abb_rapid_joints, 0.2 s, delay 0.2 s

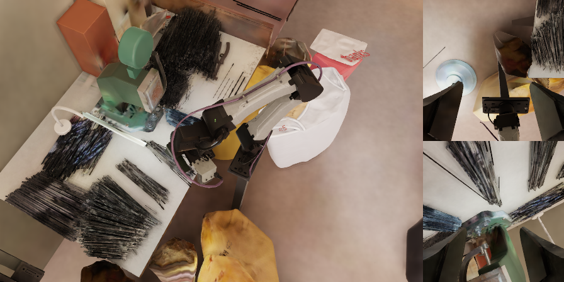R joints 50 59 37 -44 10 -104, 200 -169 109, 39 20 -90, 40 84 36, 70. L joints 12 85 110 -87 6 11, 272 355 321, 47 0 -88, 0 -100 0, 87. Camera -101 194 1121, 19 -39 -90, -89 -45 0
T_ROB_R: MoveAbsJ [49.6,59.1,36.5,-43.5,9.5,-103.8], vmax, fine, tool0;
T_ROB_R: g_MoveTo 69.6;
T_ROB_L: MoveAbsJ [12.0,85.0,110.1,-87.4,5.8,10.7], vmax, fine, tool0;
T_ROB_L: g_MoveTo 87.0;

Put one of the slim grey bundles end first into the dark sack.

T_ROB_R: MoveAbsJ [56.2,63.4,30.5,-34.8,13.3,-114.9], vmax, fine, tool0;
T_ROB_R: g_MoveTo 69.0;
